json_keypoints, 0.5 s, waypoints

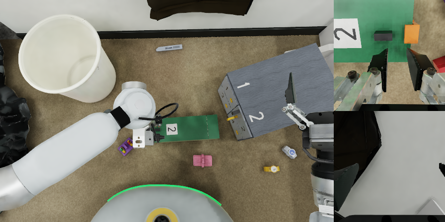R 464 -243 474, 98 13 18, -1 -80 61, 100. L 404 116 82, 1 0 -100, -6 100 -1, 27. Camera 306 1 860, 19 8 -98, 3 -100 -7
{"right": {"points": [346.8, -258.6, 452.5, 464.3, -195.8, 437.7, 463.4, -291.0, 510.1]}, "left": {"points": [403.2, 116.3, 201.7, 403.0, 139.2, 81.6, 405.8, 92.3, 81.8]}}

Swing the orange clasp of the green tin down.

{"left": {"points": [401.6, 114.3, 201.8, 402.4, 123.5, 81.8, 403.6, 103.5, 81.9]}}
